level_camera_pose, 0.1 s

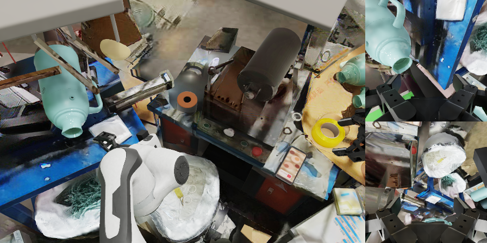R 416 696 381, -57 78 27, -39 4 -92, 85. L -249 835 405, -76 52 40, 30 82 -49, 85. Camera 1147, 0 85 53, 100 0 0
R604674345443578527461504408085 L438709351424552540530582451085

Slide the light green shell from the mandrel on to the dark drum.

R605671350438572531459504409085 L438708354416541536527589463085
